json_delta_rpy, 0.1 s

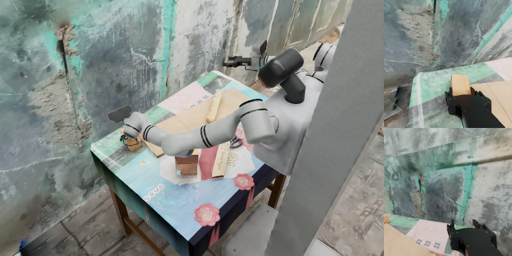R 516 -329 184, 93 25 -27, 25 -97 -2, 64. L 567 296 54, 59 -29 -75, -29 -95 14, 63. Camera -319 825 1040, 50 -53 -69, -72 -69 0

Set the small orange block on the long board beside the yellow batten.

{"left": {"position": {"x": 0.5, "y": -0.1, "z": -2.5}, "grip": 1.00}}
